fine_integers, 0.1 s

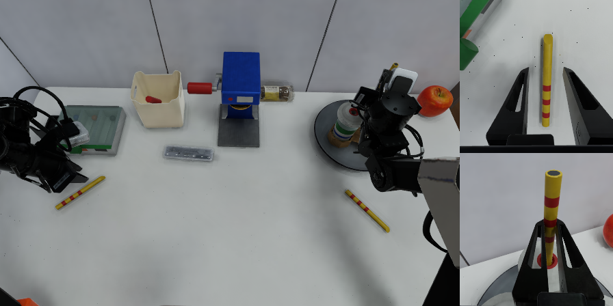R 532 -332 175, 93 -35 -6, -35 -93 -1, 10. L 336 348 61, 24 -25 -94, -72 -69 0, 31. Camera 56 0 656, 50 2 -86, 3 -100 0
53158,-33188,17488,20880,-3939,19758,1037,33599,34825,6079,27215,-11659,4928,3134

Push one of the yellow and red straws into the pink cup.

53162,-33210,16429,21021,-3874,19587,0,33601,34818,6090,27214,-11651,4934,3156
